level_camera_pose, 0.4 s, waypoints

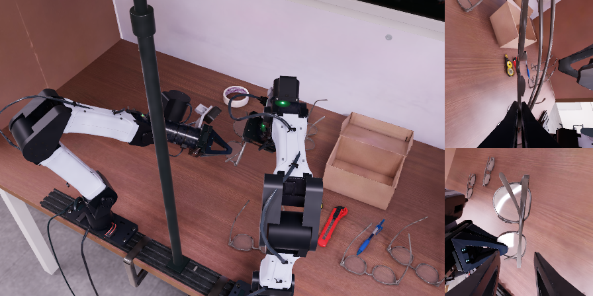R 71 780 792, -36 76 54, 88 47 -6, 37. L 11 833 800, 92 39 -6, 31 -81 -50, 4. Camera 1021, 0 72 70, 100 0 0
R518695448464576554588547494037 L503708450592539494531419450004

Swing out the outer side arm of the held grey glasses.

R518696448464577552588546493036 L503705452593537496530420448000
